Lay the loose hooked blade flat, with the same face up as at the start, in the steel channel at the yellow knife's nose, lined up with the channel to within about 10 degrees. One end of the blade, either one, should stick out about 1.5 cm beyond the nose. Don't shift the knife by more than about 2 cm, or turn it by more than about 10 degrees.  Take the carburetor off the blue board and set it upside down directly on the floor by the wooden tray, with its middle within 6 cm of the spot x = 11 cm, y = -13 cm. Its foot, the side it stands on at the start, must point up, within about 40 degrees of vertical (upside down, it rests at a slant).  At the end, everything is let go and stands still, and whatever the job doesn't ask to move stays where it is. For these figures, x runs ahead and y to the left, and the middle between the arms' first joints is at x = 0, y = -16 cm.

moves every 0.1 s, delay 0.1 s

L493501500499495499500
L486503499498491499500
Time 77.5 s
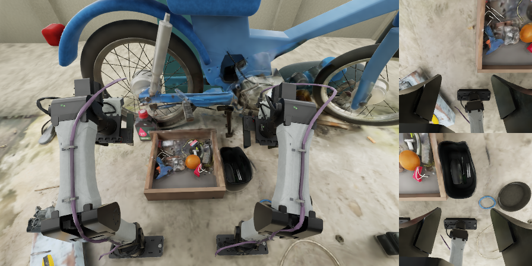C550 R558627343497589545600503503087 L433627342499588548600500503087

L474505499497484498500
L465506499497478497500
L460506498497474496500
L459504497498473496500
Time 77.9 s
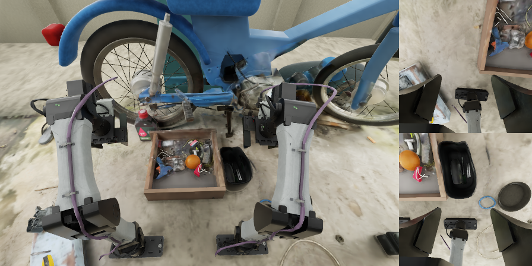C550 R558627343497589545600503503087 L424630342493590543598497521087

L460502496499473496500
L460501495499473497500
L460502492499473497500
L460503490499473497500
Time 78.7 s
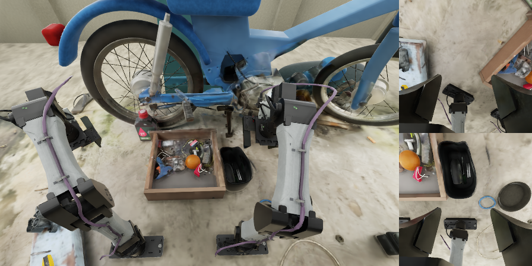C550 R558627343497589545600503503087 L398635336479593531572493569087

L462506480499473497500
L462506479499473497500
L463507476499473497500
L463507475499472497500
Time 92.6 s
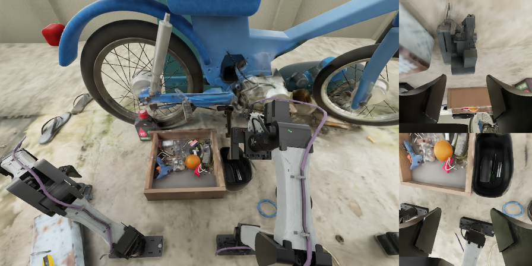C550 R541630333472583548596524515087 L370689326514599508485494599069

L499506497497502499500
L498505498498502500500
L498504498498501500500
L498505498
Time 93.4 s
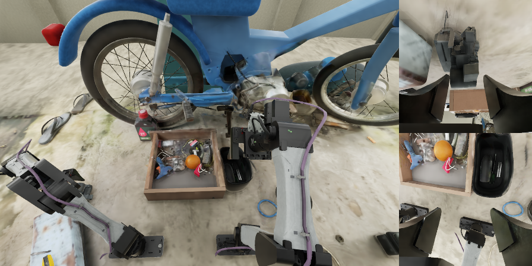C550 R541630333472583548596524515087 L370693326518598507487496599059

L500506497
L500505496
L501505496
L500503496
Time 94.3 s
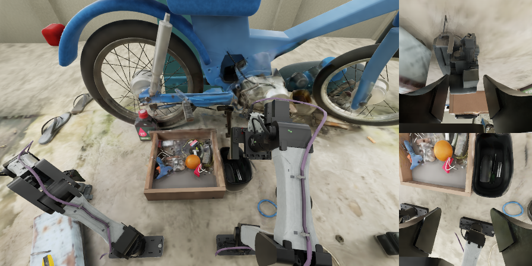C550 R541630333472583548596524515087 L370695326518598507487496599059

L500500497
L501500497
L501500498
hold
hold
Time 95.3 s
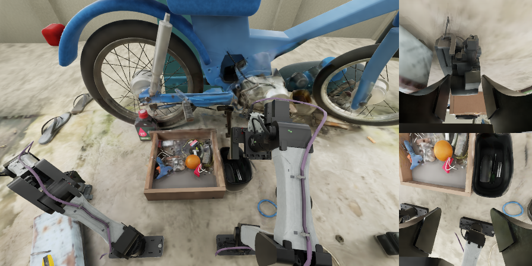C550 R541630333472583548596524515087 L370696325517598505487497599044

L501499498500500499460
L501499499500500499460
L501499499500500499460
L501499499
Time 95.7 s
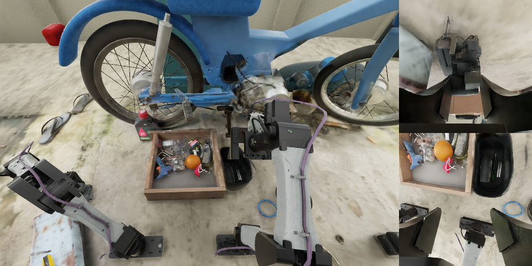C550 R541630333472583548596524515087 L370696325517598505487497599045

L501499499
L502499499
L502499499
L502499499
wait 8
R489502497503499502500 L501493500
R478503494505498503500 L500487500500500501490
R465507494509497506500 L499474504502499503490
R459510499511498508500 L496462510504498506490
R458511506513499510500 L493450514507497508490
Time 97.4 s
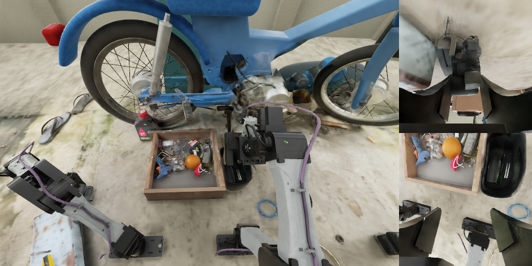C550 R532632327466579550594526523087 L372694324521598502488501599045

R471506513510501508500 L492455514507497509490
R471505519511502510500 L499451518508494508490
R466506522512501511500 L505446523510491508490
R457511520513498512500 L507437528512489508490
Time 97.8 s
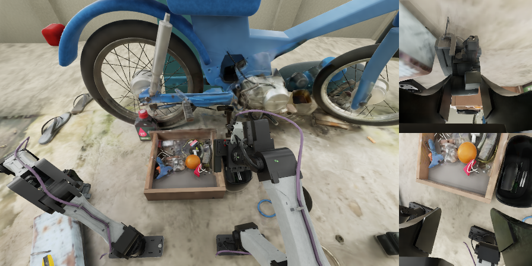C550 R522636327458572555591531528087 L372688325520598502487500599045

R468504519512500510500 L504443526512490509490
R468500523513501511500 L506443529514488508490
R464499525513500512500 L511447531515485505490
R455504523513498513500 L515445535516482504490
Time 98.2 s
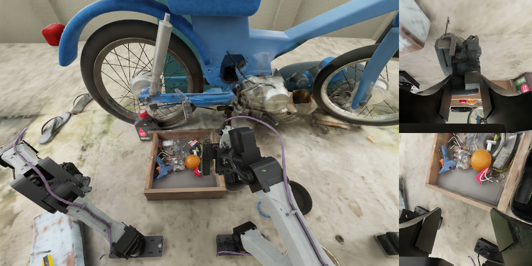C550 R512640329450564558586536535087 L375679329517598507480497598045

R465501520511499511500 L511451532515485504490
R465498521512500513500 L513451532516484503490
R462496523513500514500 L514453532517483502490
R453499521513498515500 L516452534518481501490
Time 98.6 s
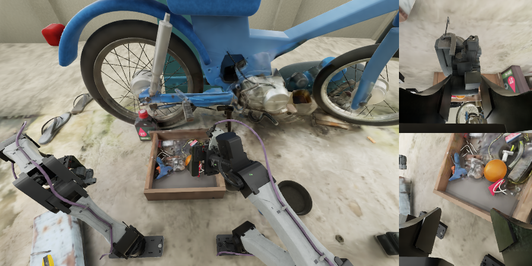C550 R501644331442556559581541541087 L379673335517598514468492594045

R464496518511500513500 L514457529517485502490
R463495520510501513495 L514458530518485501490
R460495521510501514495 L514460531518484499490
R452499520510499516500 L516459533519482498490
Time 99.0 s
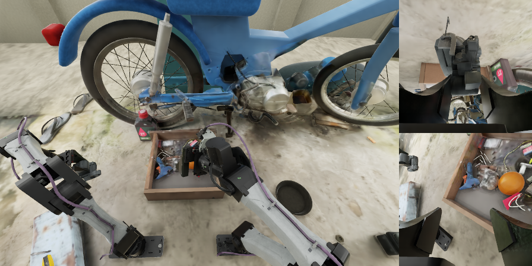C550 R490644333434545560575545548083 L384667339518596520456490589045

R463500517508500513500 L511462531519486501490
R463495516509500514500 L511460532520486501490
R459490516510500516500 L511459533521485500490
R451493516510499518500 L513457535522483498490
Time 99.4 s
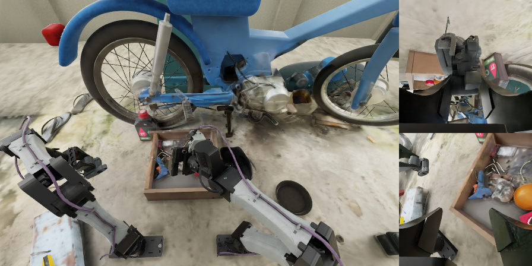C550 R478646336429536560569550552083 L390664342521594526445489583045

R463496513507500515500 L509460532521486500490
R464493514507500516493 L509458532521486499490
R461488515508500518493 L510458532522486498490
R453491514508499519500 L514457532523485496490
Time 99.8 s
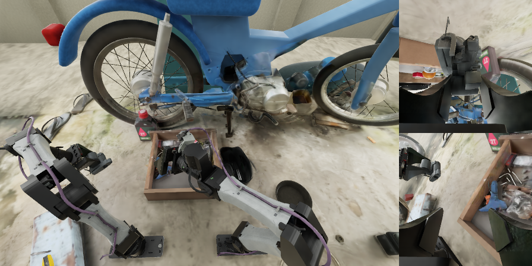C550 R466648339424526559562555556076 L394661345523592532435490575045

R465493510506500516500 L511459529522488498490
R466490512506500517500 L511456529522488497490
R464486514507500520500 L511455530523487496490
R455490516506499521500 L515455530523486495490
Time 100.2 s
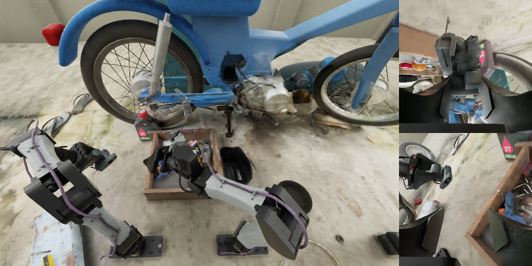C550 R455650341420517558555560558076 L399658348525589538426492567045

R465488511505499518500 L512457528522489497490
R466478513506499520494 L512455527523490496490
R467472514507499522494 L510456526523490496490
R466477515507499521500 L511458525523491495490
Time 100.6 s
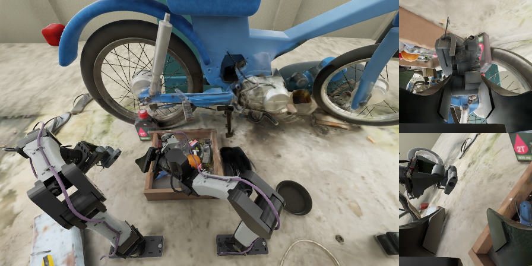C550 R445653345418508557547565559071 L404656350527586544419495559045

R471487511505498518500 L511457524523492496490
R476488508504498516500 L509456524523493497490
R480485507504498515500 L507457523522494498490
R483484504504498513500 L505458523522495500490
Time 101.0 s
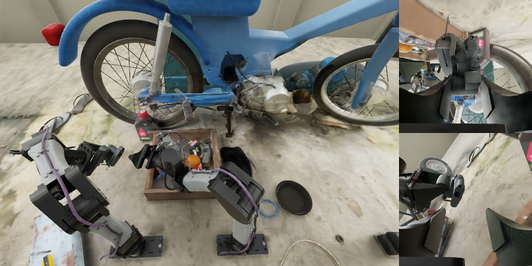C550 R437655349417499556541569560071 L407655350530583548415500553045

R486487502504498512493 L504459522521497500490
R487490501503498511493 L504459521521497501490
R487493501503498510500 L504459520521498501490
R488494500502498508500 L504459519521498501490
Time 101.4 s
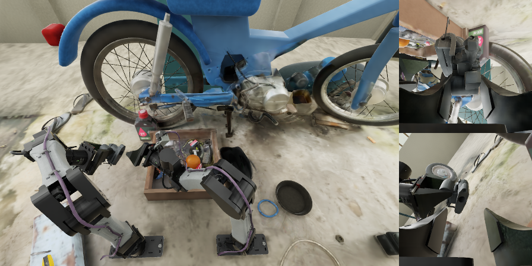C550 R434654351418494556536571561064 L408654351530581550413502550045

R489494500503498508500 L505459519521498501490
R490494500503498508500 L505459519521498502490
R491495499502498508494 L504460519521499502490
R492496498502498507494 L503460519521499502490
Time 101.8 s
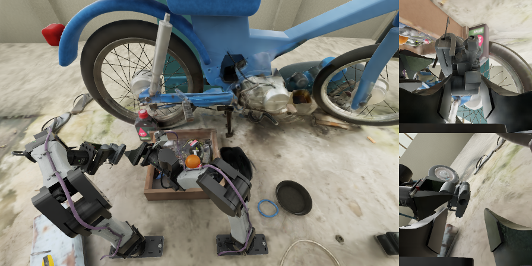C550 R433654351418491556534571561062 L409654351531581550412504548045

R494494498502498506500 L502460519521500503490
R494494497502498506500 L502461519521500503490
R494495497502498505500 L501461519521500504490
R495496497502498505500 L501463518520501503490
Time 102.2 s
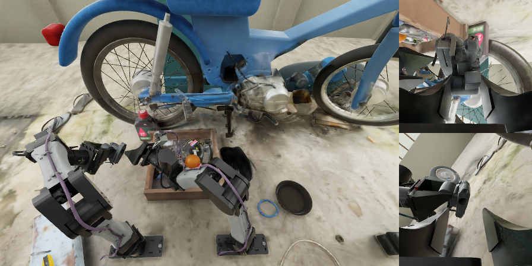C550 R432653352418490556533572561059 L410651352530579554412501547045

R496496497502498504500 L500471516517501503490
R497495498502499503500 L498481514513501502490
R499494498502499502500 L496489511509501502490
R499496499 L496494508506501502490
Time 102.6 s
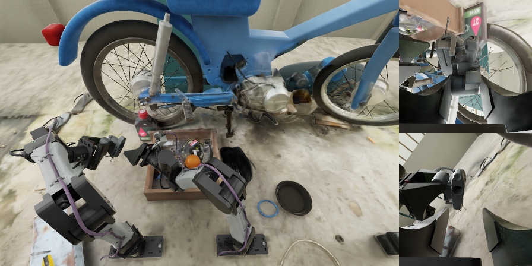C550 R431653351418486555530572563059 L410645355529572563412495547045

L497497505503501502490
L497499503
R500502500 L498500501
R500503500
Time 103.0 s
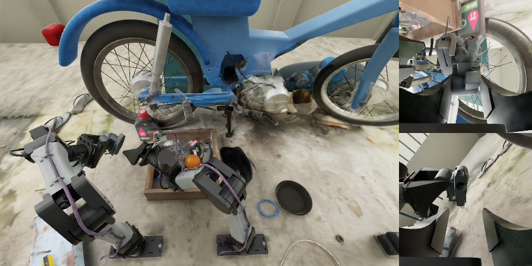C550 R431652351418485555529572563059 L410644356529571565412493547045

R500503500
R500502501
R500502501
R500502500
R500502501
R500502500
R492499501499500500500
R484495502498500500500
R478495505
R478498506497500499500
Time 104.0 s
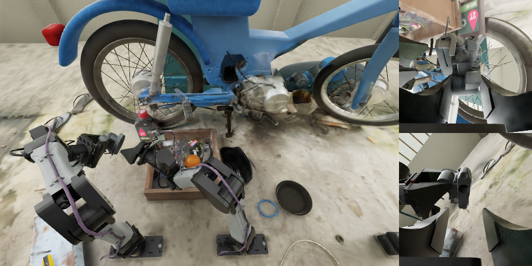C550 R427649351417483553526571565059 L410643356528571565412492547045

R483505508496502497500 L500502500
R487510510496502497491 L500502499
R490510509496503497491
R493509508496503497495
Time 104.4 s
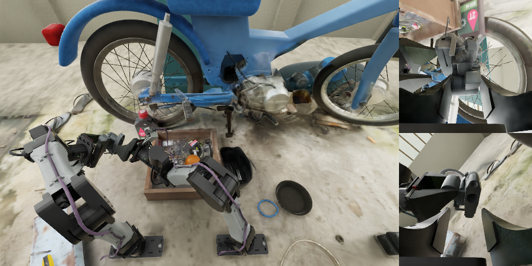C550 R421648353416483552526572565051 L410643356528571565412492547045

R494508507496503497493
R494506508497503498493
R495506508497503498500
R496508507497503498494
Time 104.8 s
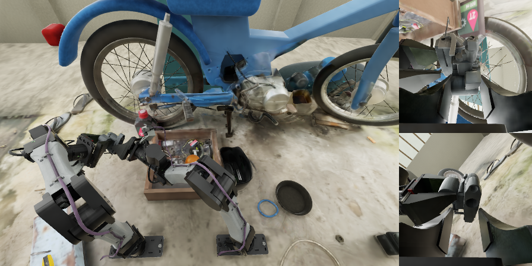C550 R418648354416484552526572565044 L410643356528571565412492547045

R497507506497503498494
R497506506497503498500
R497505506497503499500
R499505505497503499500
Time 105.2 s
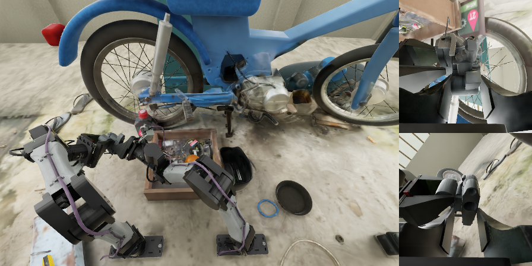C550 R417648355416485552527572564039 L410643356528571565412492547045

R499506504498503499500
R500505504498503499500
R500505504498503499500
R501504504498503499500
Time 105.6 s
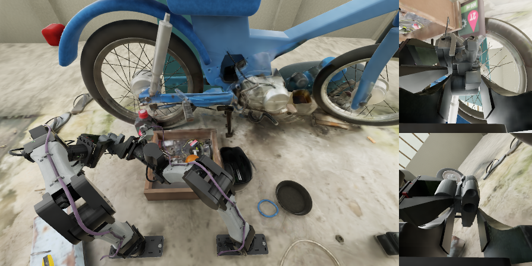C550 R417649355416485552527572564039 L410644356528571564412492547045

R501504504498503499500
R501504503498502499462
R500504502498502499462
R500501500499500500475
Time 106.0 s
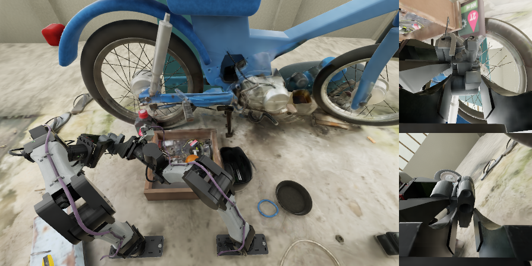C550 R417650356417486554529573562026 L410644356528571564412492547045

R500500499500500500475
R500500499500500500475
R500500499
R500500499
R500501499
R500501500
L500500500501500500520
L500500500500500500520
L500500500500500500518
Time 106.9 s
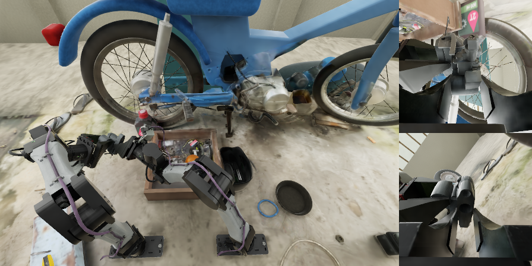C550 R417653356417491555532573560026 L410643356529570565412492548062

R501487500502500503490 L498503499
R503468500506500508490 L498505499
R503459500508500511490 L498505499
R503459500508500511490 L498505499
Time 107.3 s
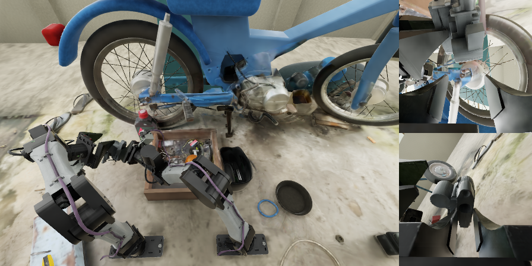C550 R417661356416499555537574557026 L410642357530569566413492548063

R503460500508500511490 L495498493
R503462500507500510490 L491492487
R503466500506500509490 L485485477498500503500
R503471500505500507490 L479484467497500505500
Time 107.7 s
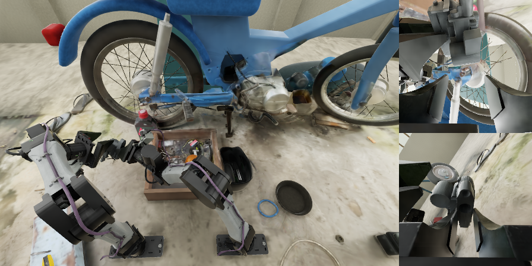C550 R416657356416494555533574559026 L408639355527569567413488547063

R502477499504500505490 L480487463495501504500
R501487499502500503490 L480501463492504507500
R500498500 L478514463489506510500
R499506501 L481521469489506509500
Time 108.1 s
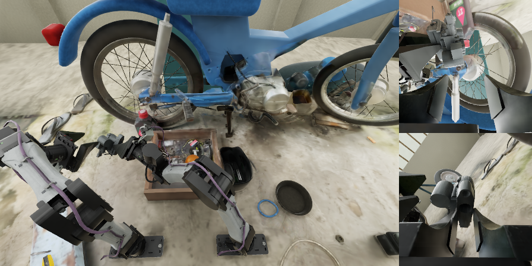C550 R417649355417485554528573563026 L397633345517573566415477548063

R498507497498500496490 L480525467488507511500
R497505492497500494490 L478525466488508513500
R497504492496500493490 L479522468489507512500
R499501480495501487490 L478523466488508511500
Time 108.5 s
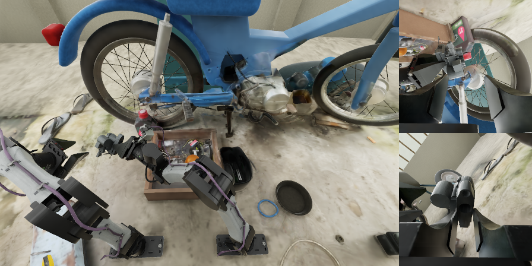C550 R417648355417487554529573562026 L391637337510579561421469553063

R500498469494501483490 L478524463487509511500
R501500466493501481490 L480524464487508510500
R508505464494501479490 L480525461486509510500
R515517466493502475490 L481524459485510510500
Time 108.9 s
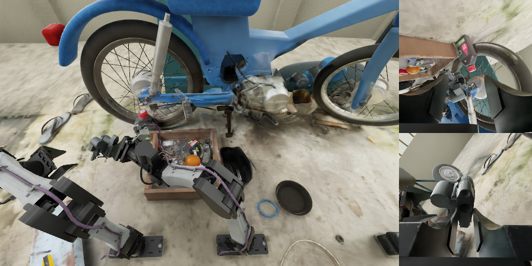C550 R417639344415495553534571562026 L383642329503584554430463561063

R519527471493503473490 L482523459485510509500
R525534471493503471490 L483524456484510507495
R530536470494502471490 L484524454484511506495
R533537469495501471490 L485524453484511506500
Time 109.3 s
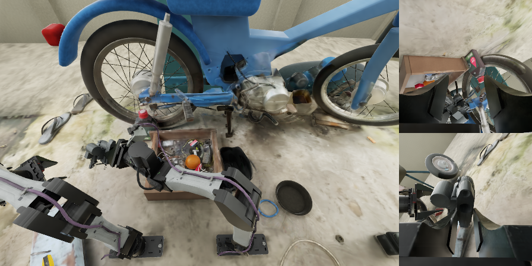C550 R423636334416510554546565560026 L376646318496589544440462570059

R537536470496500472490 L486524451483511505494
R540535471497500472490 L489523450483512504494
R542536472498500472490 L489523449482512504500
R544538473498499472490 L491523447482513502495
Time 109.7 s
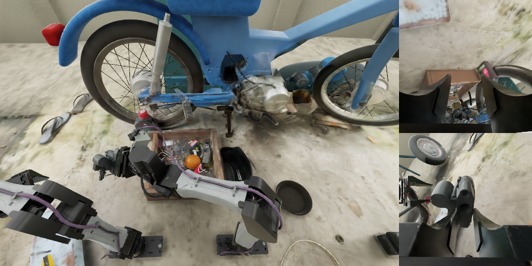C550 R433636325419524553556556561026 L371651305491594534450466580054

R545541475499498473490 L492523446482513501495
R546543476499498473490 L492522446482513500500
R535541483498499476490 L497518458486510498500
R534541484498499477490 L499517458486510498494
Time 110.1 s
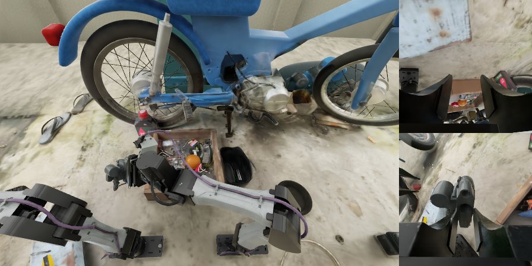C550 R445638318422535551562546563026 L367656292489597522460475588049

R537542484499498476490 L499517455486511498494
R545544481499497475490 L498520449484512497500
R537539485499498478490 L499519458487509496500
R538540485499498477490 L500519462487509495494
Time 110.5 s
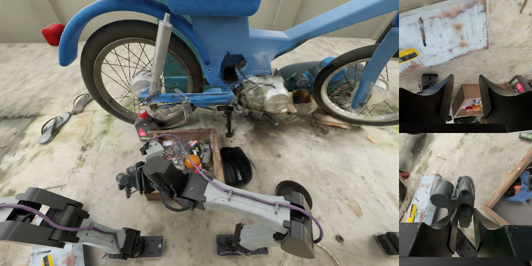C550 R455641314425543550565538566026 L365659281490599513469484594044

R540543485499497476490 L501519463488509496494
R546549483498496473490 L501521460488509496500
R551552482498496472490 L502522462488508495494
R551553482497495471490 L504525466489507494494
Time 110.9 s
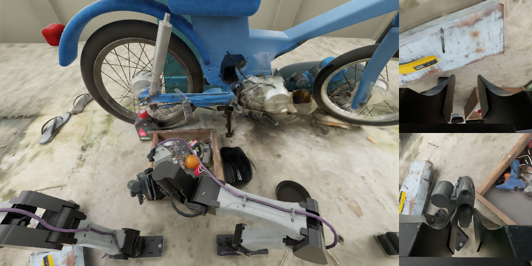C550 R465645310428550549567529568026 L365661273490599507476491597037

R551555482497494470490 L505526470490506493500
R551557483496494469490 L506525474492505493494
R552559482495493468490 L506524477493503493495
R550558483494493468490 L506522481494502493500
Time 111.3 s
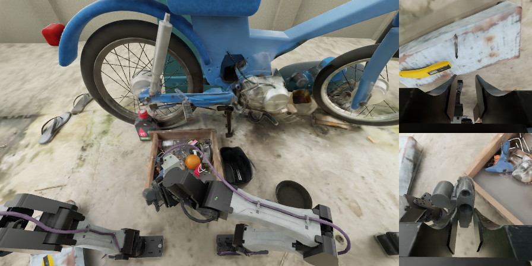C550 R476652306435560546567519571026 L365665268491600503481496598029

R549559482491493466490 L507521484494502494500
R549561481488493463490 L507520486495501494500
R545559482486494461490 L508518488495500494500
R541559484484495459490 L507515488496500494500
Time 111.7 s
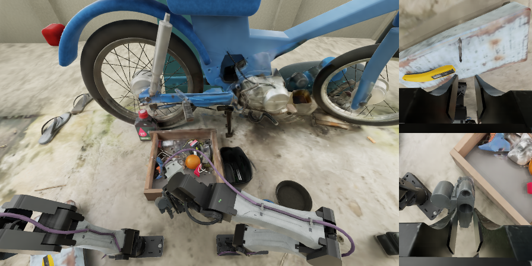C550 R484660303444572541566509575026 L365668266492600501483497599029

R534556487483498457490 L508513489496499494500
R528547489483499458490 L508513489496499494500
R522546491485501461490 L508513489496499494500
R522549491486501463490 L509513489496499494500
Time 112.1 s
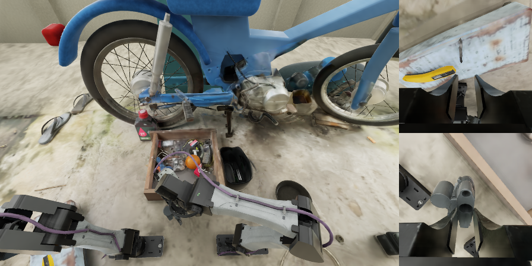C550 R484671303465588533566498575026 L364668266492600501483498599029

R527549489487501465490 L507510491497500495500
R532545487488502469490 L505507494498500496500
R534538487490502473490 L502503497
R534530488491502476490 L502501499
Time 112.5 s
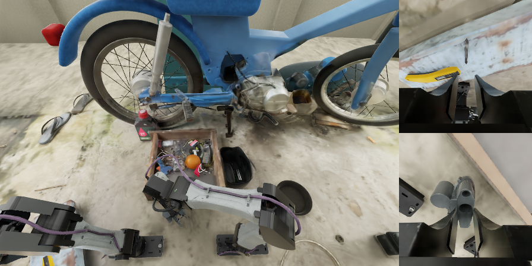C550 R482681303478593528566493575026 L366671264496600498483501599029

R535531488492501477490
R536532487492501477490 L502499501
R537531486492501477490 L502500501
R540533486491501475490
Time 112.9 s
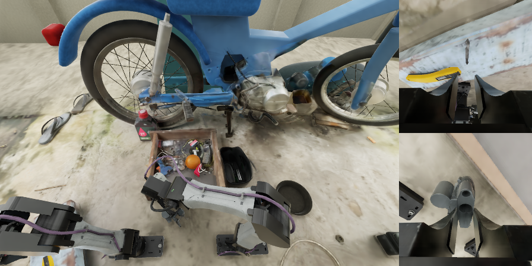C550 R481683304478593528566493575026 L366671263496600498483502599029

R543534485491501474490 L502500501
R544533485491501474490
R544532484491501475490
R545531484491501475490
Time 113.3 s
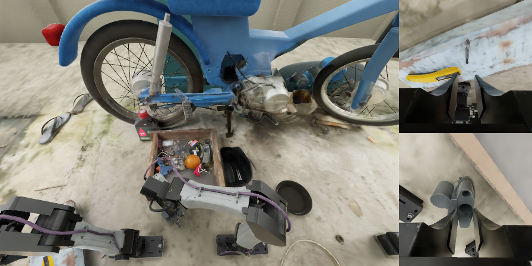C550 R481685304479594528566493575026 L366671263496600498483502599029

R545532484491501475490
R545532484491501475490
R545530484491501475490
R545528484491501475490
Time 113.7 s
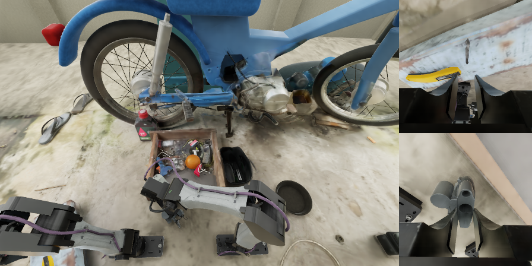C550 R481687304480594527566492575026 L366671263496600498483502599029

R545527484491501475490
R545527484491501475490
R545526483491501475490
R544523484492501477490
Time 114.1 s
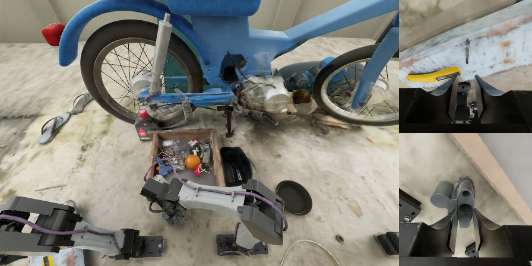C550 R482690304483595526566491575026 L366671263496600498483502599029

R540515486493500480490
R536508488494500483490
R535507487494500483490
R535508487494500483490
R535507487494500483490
R535507488494500483490
R535507488494500483490
R535507488494500484490
R534507487495500484490
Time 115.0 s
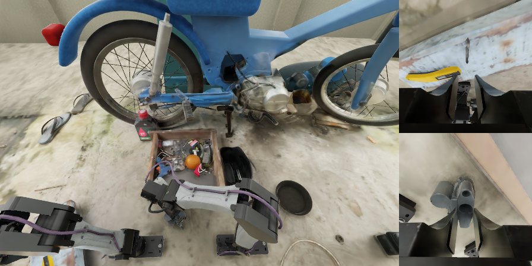C550 R483692303486596525566490575026 L366671263497600498483502599029

R534507487495500484490
R534507488495500484490
R534507489495500484490
R534507489495500484490
R534507489495500484490
R500500500500500500490
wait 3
R502501499500500499514 L499509501500500499500
R502501499500500499506 L498517501500500498500
